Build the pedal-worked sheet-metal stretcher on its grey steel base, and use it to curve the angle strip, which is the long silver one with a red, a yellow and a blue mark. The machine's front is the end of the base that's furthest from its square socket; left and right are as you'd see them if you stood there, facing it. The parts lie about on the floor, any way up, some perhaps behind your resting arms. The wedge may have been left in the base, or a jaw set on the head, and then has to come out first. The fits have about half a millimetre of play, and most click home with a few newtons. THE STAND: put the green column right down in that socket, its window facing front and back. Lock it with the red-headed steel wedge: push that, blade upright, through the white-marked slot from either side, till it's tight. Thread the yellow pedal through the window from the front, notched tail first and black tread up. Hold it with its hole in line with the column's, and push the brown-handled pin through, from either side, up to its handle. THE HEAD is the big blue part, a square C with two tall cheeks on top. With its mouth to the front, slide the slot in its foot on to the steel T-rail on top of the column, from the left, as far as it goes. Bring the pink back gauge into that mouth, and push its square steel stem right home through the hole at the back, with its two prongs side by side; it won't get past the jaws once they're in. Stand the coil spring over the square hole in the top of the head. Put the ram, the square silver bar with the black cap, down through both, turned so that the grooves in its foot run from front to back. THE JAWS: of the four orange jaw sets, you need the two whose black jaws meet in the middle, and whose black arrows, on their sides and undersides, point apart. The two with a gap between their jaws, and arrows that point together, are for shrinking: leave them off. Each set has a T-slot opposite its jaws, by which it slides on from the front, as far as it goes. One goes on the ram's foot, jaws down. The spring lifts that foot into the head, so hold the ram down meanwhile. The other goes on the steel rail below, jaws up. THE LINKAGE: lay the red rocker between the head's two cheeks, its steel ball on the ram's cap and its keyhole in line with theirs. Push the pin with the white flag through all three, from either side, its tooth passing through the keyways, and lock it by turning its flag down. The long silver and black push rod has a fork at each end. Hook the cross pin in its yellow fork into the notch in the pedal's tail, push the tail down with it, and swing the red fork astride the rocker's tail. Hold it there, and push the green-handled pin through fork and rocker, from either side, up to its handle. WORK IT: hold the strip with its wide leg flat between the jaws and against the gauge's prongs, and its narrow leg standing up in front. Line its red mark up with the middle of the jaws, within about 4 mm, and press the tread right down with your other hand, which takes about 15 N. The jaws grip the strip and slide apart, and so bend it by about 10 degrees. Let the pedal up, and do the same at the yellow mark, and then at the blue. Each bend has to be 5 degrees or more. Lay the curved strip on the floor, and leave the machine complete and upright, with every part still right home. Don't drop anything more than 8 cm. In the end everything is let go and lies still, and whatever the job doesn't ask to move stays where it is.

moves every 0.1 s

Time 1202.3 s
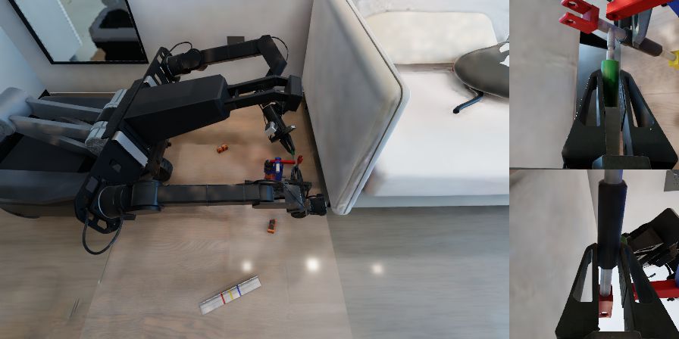C552 R542702410506500600401487506015 L539691420546544423429570498013

R499507498
R499508498
R499508498
R499508498
R499506498
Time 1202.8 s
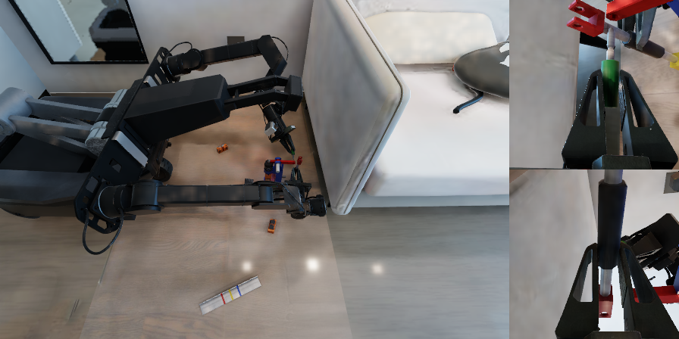C552 R543704410506500600401487506015 L539691420546544423429570498013

R499506498
R499506498
R498508498
R498508498
R498508498
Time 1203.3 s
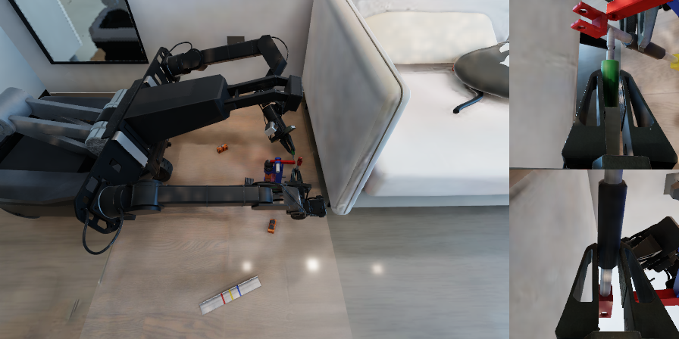C552 R543705410506499600401488506015 L539691420546544423429570498013

R498507498
R498509498
R498510498
R497511498
R497513497498500502490
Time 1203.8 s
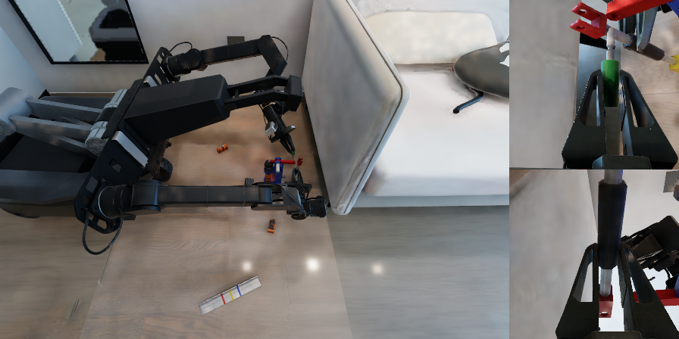C552 R543705410506498600401488506014 L539691420546544423429570498013

R497514497498500502490
R500500500500500500490
hold
hold
R499503499
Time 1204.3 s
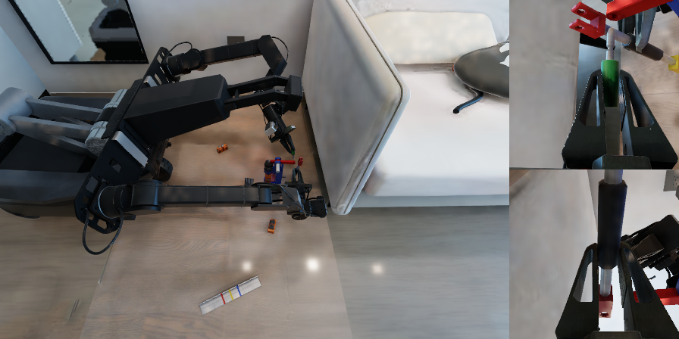C552 R543705410506498600401488506015 L539691420546544423429570498013

R499503499
R499503499
R498504500500500499490
R497505500
R497506500500500498490
R500500500500500500490
R500500500500500500490
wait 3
R499503500
R499505500500500499490
R498506499
